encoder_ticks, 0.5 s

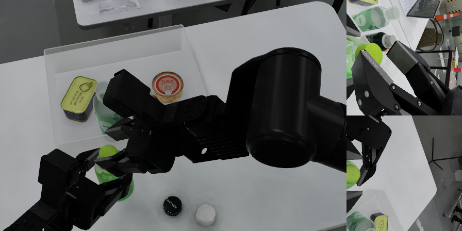R joints -54 -31 58 -108 -63 59 0, 482 58 254, 36 68 -64, 89 -46 0, 47. L joints -34 55 -62 -115 58 18 12, 484 63 189, 64 -64 -43, -70 -71 0, 60. Camera 157 35 867, 50 -12 -85, -24 -97 0
1435,1690,2703,815,1331,2716,2043,47,1663,2676,1338,737,2711,2253,2183,60

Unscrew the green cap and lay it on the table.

1435,1706,2710,834,1337,2711,2042,15,1664,2676,1338,737,2711,2252,2184,46
